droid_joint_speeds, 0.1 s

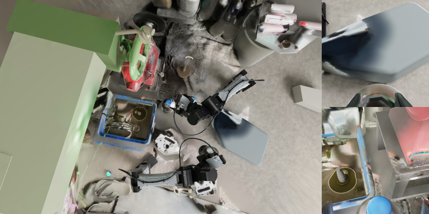R joints 85 102 113 -61 49 40, 162 7 344, 79 36 -50, 43 -90 2, 63. L joints -125 85 97 -51 -21 -15, -183 35 346, -12 -80 -58, -99 16 -2, 24. Camera 70 182 1502, 10 -9 -99, -66 -75 0

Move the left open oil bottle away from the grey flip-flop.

[0.00, 0.00, 0.00, 0.00, 0.00, 0.00, 0.36, 0.00, -0.12, -0.74, 0.55, 0.00, 0.01, 1.00]
